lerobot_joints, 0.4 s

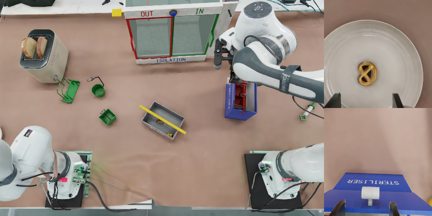R joints 14 -16 23 -132 0 113 -45, 364 -265 287, -2 -14 -99, 99 -14 0, 55. L joints 71 3 5 -150 -26 160 69, 115 977 93, 18 11 -98, 53 -85 0, 63. Camera -50 34 1037, 33 1 -94, -1 -100 -1
{"right_j1.pos": 14.2, "right_j2.pos": -15.7, "right_j3.pos": 22.8, "right_j4.pos": -131.8, "right_j5.pos": 0.0, "right_j6.pos": 113.1, "right_j7.pos": -44.8, "right_grip.pos": 66, "left_j1.pos": 71.4, "left_j2.pos": 2.6, "left_j3.pos": 5.2, "left_j4.pos": -149.9, "left_j5.pos": -26.4, "left_j6.pos": 160.2, "left_j7.pos": 68.9, "left_grip.pos": 76}

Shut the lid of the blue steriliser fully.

{"right_j1.pos": 14.0, "right_j2.pos": -11.9, "right_j3.pos": 23.5, "right_j4.pos": -134.7, "right_j5.pos": -1.3, "right_j6.pos": 118.9, "right_j7.pos": -43.0, "right_grip.pos": 66, "left_j1.pos": 72.8, "left_j2.pos": 15.1, "left_j3.pos": 0.5, "left_j4.pos": -143.9, "left_j5.pos": -36.5, "left_j6.pos": 166.1, "left_j7.pos": 77.6, "left_grip.pos": 76}
